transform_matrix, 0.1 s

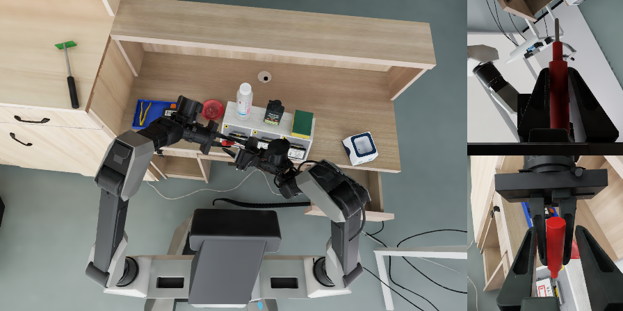R 360 -3 254, 49 85 -18, 80 -36 49, 34. L 378 -5 222, -5 -86 -50, 79 -34 50, 15. Camera 54 -10 1018, 33 -1 -94, 0 -100 1
right matrix: -0.349 0.798 0.491 0.360 0.385 -0.356 0.852 -0.003 0.855 0.486 -0.183 0.254; gripper: 0.034
left matrix: 0.604 0.795 -0.055 0.378 0.373 -0.343 -0.862 -0.005 -0.704 0.501 -0.503 0.222; gripper: 0.015

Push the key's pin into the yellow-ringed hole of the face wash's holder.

right matrix: -0.310 0.786 0.536 0.347 0.395 -0.406 0.824 -0.035 0.865 0.466 -0.184 0.259; gripper: 0.035
left gripper: 0.000
